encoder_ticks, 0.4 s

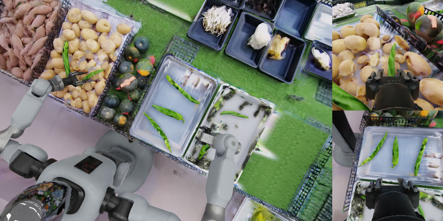R joints -111 -23 57 90 33 4 -68, 424 -401 184, 2 30 -95, 99 10 5, 51. L joints 94 -43 -47 -98 -19 26 40, 442 386 7, 62 -35 -70, -55 -83 -7, 46. Camera 392 -215 1354, 6 2 -100, 44 -90 0
781,1785,2696,3073,2426,2090,1280,51,3123,1561,1515,928,1837,2346,2499,46

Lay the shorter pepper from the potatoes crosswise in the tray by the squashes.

781,1785,2696,3073,2426,2090,1280,51,3113,1560,1533,936,1841,2347,2490,45
